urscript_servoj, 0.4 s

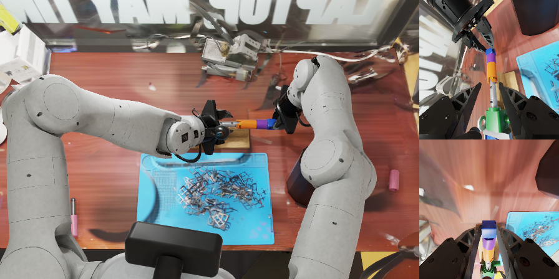R joints -2 -77 -51 -30 -121 11 -67, 554 -161 82, -6 27 -96, -98 -19 1, 26. L joints -14 -72 55 -97 -67 3 19, 510 -34 127, 56 -53 -64, -79 -11 -60, 41. Camera 0 -62 1121, 41 7 -91, 17 -98 0
servoj([-0.0405, -1.3457, -0.8977, -0.5173, -2.1049, 0.1938, -1.1643]) # right
rq_move(175) # right
servoj([-0.2370, -1.2506, 0.9564, -1.6937, -1.1740, 0.0495, 0.3362]) # left
rq_move(126) # left

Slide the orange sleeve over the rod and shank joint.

rq_move(255) # right
servoj([-0.2131, -1.3050, 0.9261, -1.6863, -1.2075, 0.0914, 0.3675]) # left
rq_move(124) # left
